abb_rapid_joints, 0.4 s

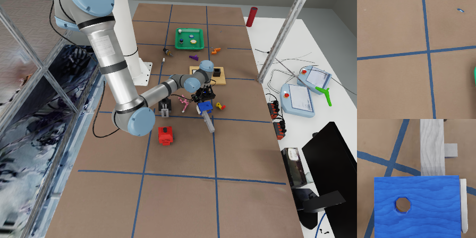R joints 45 -67 92 -80 120 126, 517 -317 61, 0 0 -100, -94 -34 0, 30. L joints -95 -95 -93 -75 -136 13, 500 840 282, -3 -1 -100, -11 -99 1, 87. Camera 410 -1103 1005, -3 57 -82, 100 6 1
T_ROB_R: MoveAbsJ [45.3,-67.3,92.0,-80.1,119.5,125.7], vmax, fine, tool0;
T_ROB_R: g_MoveTo 30.4;
T_ROB_L: MoveAbsJ [-94.8,-94.6,-93.0,-75.4,-135.8,13.3], vmax, fine, tool0;
T_ROB_L: g_MoveTo 87.5;

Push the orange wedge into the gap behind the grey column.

T_ROB_R: MoveAbsJ [47.2,-65.5,94.4,-88.1,127.4,102.2], vmax, fine, tool0;
T_ROB_R: g_MoveTo 0.0;
T_ROB_L: MoveAbsJ [-88.0,-93.4,-96.7,-82.0,-136.1,-0.6], vmax, fine, tool0;
T_ROB_L: g_MoveTo 68.8;
